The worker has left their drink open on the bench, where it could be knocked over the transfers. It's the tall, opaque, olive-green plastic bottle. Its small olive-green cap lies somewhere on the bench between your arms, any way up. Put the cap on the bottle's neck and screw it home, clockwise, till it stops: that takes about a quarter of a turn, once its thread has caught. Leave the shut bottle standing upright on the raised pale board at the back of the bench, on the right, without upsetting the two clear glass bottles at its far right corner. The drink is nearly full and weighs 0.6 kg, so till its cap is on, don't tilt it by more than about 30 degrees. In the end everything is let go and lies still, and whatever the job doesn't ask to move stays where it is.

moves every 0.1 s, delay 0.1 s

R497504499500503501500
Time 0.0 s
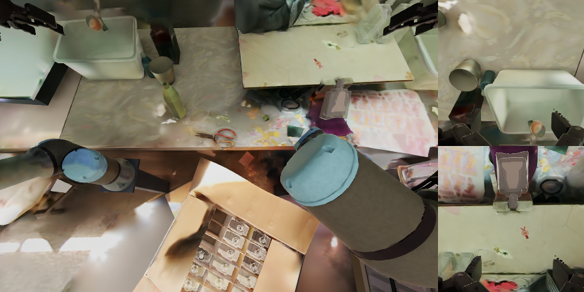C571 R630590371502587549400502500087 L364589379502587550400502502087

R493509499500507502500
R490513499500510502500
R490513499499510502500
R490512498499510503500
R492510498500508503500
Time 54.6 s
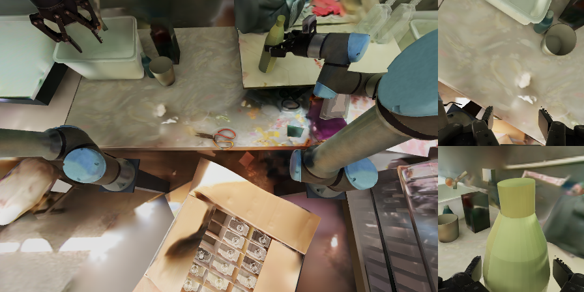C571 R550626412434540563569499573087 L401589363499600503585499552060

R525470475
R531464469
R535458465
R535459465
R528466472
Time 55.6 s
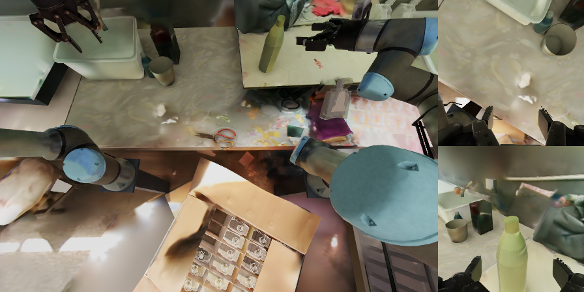C571 R570604393434540563569499572087 L401589363499600503585499552060

hold
hold
hold
hold
hold
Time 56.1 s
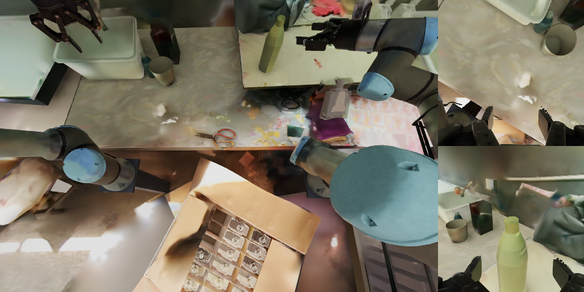C571 R570604393434540563569499573087 L401589363499600503585499552060

hold
hold
hold
hold
hold
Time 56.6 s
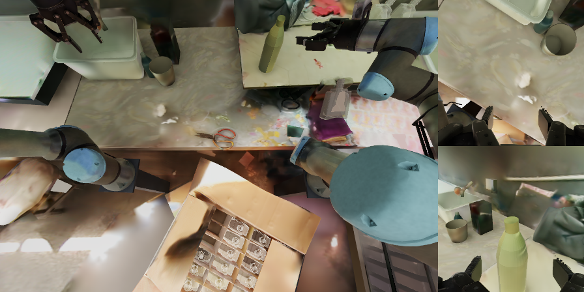C571 R570604393434540563569499572087 L401589363499600503585499552060

hold
hold
hold
hold
hold
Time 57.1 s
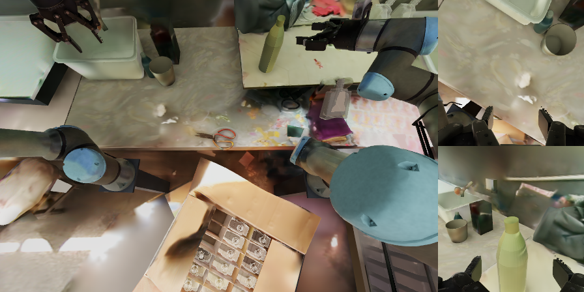C571 R570604393434540563569499572087 L401589363499600503585499552060

done
